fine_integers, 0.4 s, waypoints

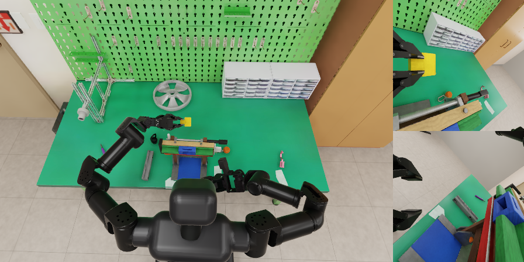R 312 -29 188, 13 88 -46, 72 -40 -56, 53. L 588 89 357, 40 -76 -52, -80 0 -61, 22. Camera -151 -29 1428, 54 2 -84, 4 -100 0
31158,-2909,18754,-19721,-7625,-6318,5286,58825,8946,35727,15477,-21084,14581,2171

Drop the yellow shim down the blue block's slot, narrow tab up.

31146,-2924,18752,-19718,-7621,-6309,5354,52967,5085,37724,11594,-26161,12281,936
